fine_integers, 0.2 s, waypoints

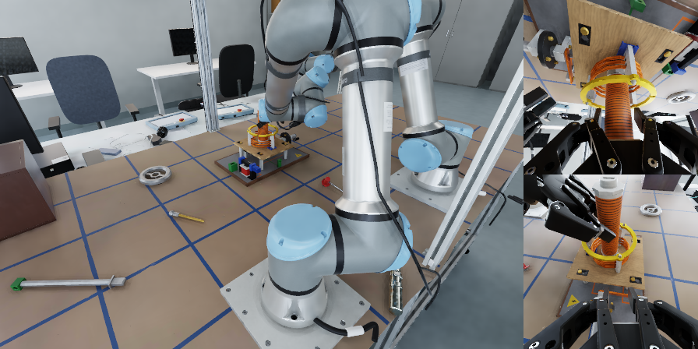R 605 -129 151, -10 64 -76, 98 18 2, 34. L 562 0 179, 71 20 -68, -28 96 -2, 58. Camera -235 641 579, 66 -52 -54, -63 -78 -1
60455,-12868,15133,-16166,-19636,-6157,3447,56241,-20,17886,-3416,22975,1243,5850

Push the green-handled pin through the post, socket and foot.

60464,-12862,15127,-16166,-19628,-6164,3375,55094,-359,19023,-3404,22970,1243,5899
